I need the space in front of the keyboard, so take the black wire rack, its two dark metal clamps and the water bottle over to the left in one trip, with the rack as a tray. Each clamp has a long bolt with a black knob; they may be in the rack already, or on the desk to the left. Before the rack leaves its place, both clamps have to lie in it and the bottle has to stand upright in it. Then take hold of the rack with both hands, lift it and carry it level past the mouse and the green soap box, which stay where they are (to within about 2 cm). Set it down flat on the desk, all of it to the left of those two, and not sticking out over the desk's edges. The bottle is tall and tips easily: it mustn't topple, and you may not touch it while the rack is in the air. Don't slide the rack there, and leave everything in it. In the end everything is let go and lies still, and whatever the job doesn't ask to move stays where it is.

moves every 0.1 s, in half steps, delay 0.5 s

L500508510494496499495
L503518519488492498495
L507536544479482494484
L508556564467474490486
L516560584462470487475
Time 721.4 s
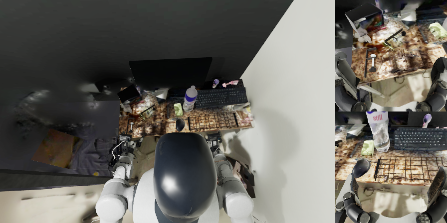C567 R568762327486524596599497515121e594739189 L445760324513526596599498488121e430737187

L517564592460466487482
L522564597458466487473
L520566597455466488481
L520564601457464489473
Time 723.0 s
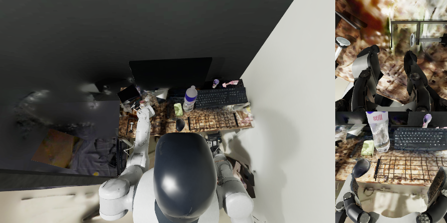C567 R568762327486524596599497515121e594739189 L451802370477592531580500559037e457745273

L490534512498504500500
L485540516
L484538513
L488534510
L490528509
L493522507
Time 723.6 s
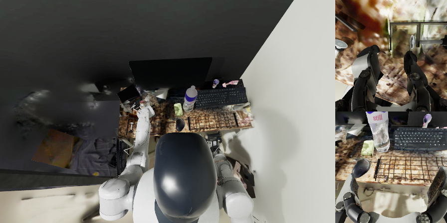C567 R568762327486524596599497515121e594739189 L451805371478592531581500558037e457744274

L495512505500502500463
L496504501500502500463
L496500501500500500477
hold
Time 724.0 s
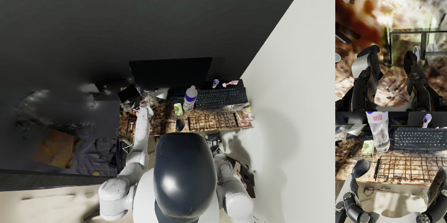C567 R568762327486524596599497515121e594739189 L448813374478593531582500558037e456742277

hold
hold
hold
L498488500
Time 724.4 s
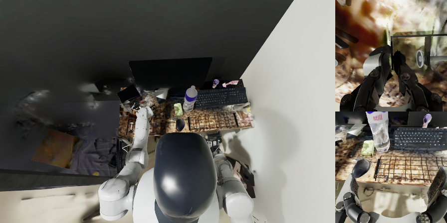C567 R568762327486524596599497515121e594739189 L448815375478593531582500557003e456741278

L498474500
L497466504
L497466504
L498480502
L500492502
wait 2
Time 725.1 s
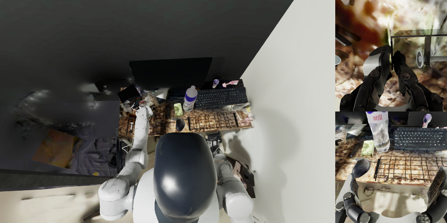C567 R568762327486524596599497515121e594739189 L448811374479593530582500557003e455741278

hold
L511498494
L523498486502504502498
L548498467500508500498
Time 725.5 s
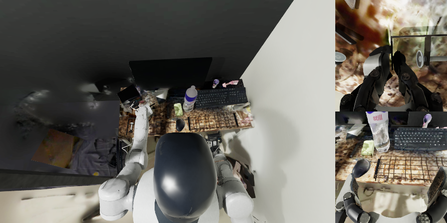C567 R568762327486524596599497515121e594739189 L448809375479593530582500557003e455742277

L564500454500510500498
L576500448500510500498
L578500446500510498498
L578500446500510498498e513522449
L574500445500510500498e510518453
L548520465500508500498
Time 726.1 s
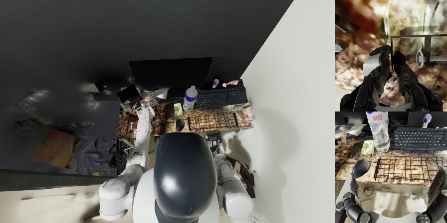C567 R568762327486524596599497515121e594739189 L453808370479593531584501555003e457745272

L525538484
L507536493
L503526494
L502512498
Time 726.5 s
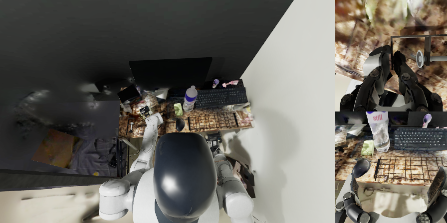C567 R568762327486524596599497515121e594739189 L469808359481593533587501549003e462749263

L502504498e492502501
L502500500500502500524e492502501
L498500502502502502524
L500500500500500500517
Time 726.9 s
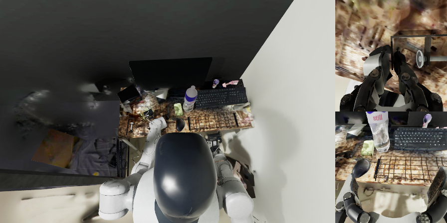C567 R568762327486524596599497515121e594739189 L473814356482593533588500547003e463750259

hold
hold
hold
hold
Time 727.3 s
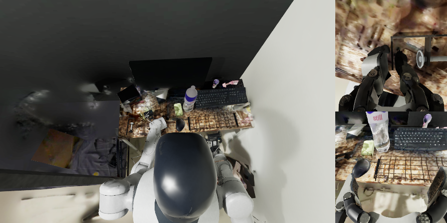C567 R568762327486524596599497515121e594739189 L473815356482593533589501546022e462750260

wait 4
R488506502498498500500 L502492498
R477510506494498499500 L503486494
R447522513488496496489 L506466489
R423530522485492495489 L507454481
R400538526480490497483 L482452475506508501500
R391540531479490494488 L457456466508514501500
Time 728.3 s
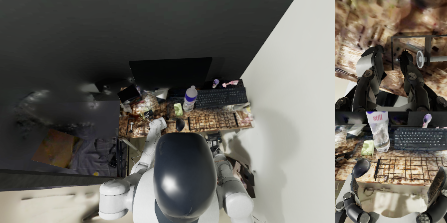C567 R567763327485525596599497516121e594740191 L473814355482593533588501547025e462750259

R383538531478488496483 L427478462510518504500
R383538533478488496488 L415494463510522504500
R385540533479490494483 L405504460510522504500
R385540533477490494488 L405500462510520504500
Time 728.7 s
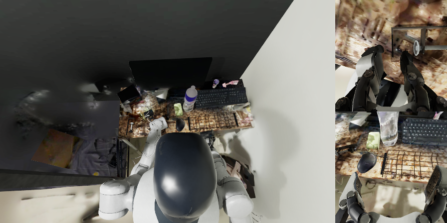C567 R554770331483538591598495520106e591747199 L474806352483592534590499544025e460752255

R383540533477488494483 L405500462510520504500
R383538533479488494488 L405500462510520504500
R385540532479490494483 L405502460510520504500
R385540532477490494489 L405502462510522504500
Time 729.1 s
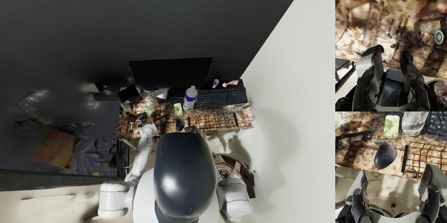C567 R534779335479552583596495528088e582756214 L460803346487590542595498532025e450756244

R385542532477488494483 L405502462507520505500
R387540532477488494488 L407502462507520505500
R398538528479490494485 L424502467508516503496
R407532525481492495491 L434502471506512503500
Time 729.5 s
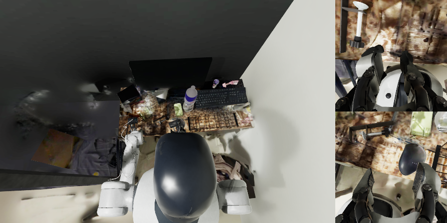C567 R508790342476569569593496536064e565761234 L440803338495586551599498514025e435755229

R436522518487494496492e466468567 L459500481504510501500
R462512512492496497500e489476553 L470502487
R488506510 L487504492
R495502503 L495502495
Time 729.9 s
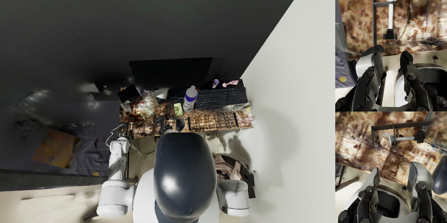C567 R489799347475579556590498543046e551758249 L425803332501583556600499500024e424752219

R496498501
hold
hold
hold
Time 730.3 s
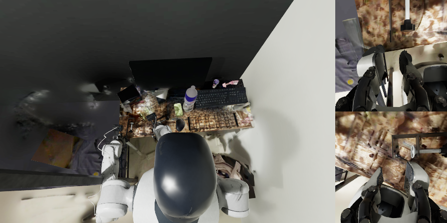C567 R477803350476585547589500546037e543753260 L417803328503582558600500495022e420749214

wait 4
R497510504 L501510508
R496520510500496500500 L502518514
R495532515 L504532523
R494538521500496500500e505486533 L506540527
R493536517e504484535 L506538525
R501532520 L505530521
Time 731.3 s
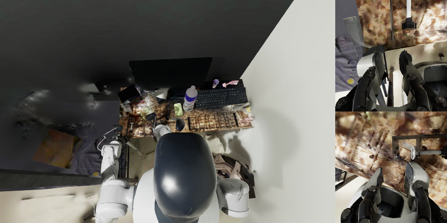C567 R476804351475584548588500547037e543752262 L416804328503582558600500495022e420749215

R499526516 L503524517
R494520511 L504522515
R499510506498500500464 L505514509500502500478
R502504502498500500464e505496509 L504504503500502500478
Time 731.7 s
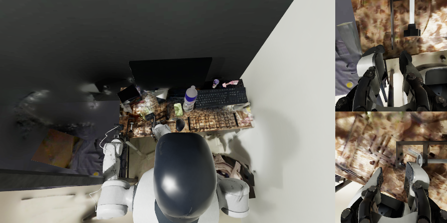C567 R474810354473584547587501549037e542750265 L417810333503582558600500495022e420750219

R502500502500500500478 L502502500500500502490
R506502503
R504502501
R504502501
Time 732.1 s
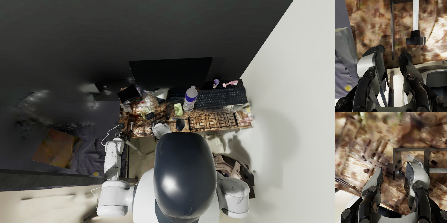C567 R473814356474584547587500549029e541748269 L417814336503582558600500495016e421751222

R504490501 L502488500
R504476501 L502476500
R502468502 L502468502
R502468502 L498466502
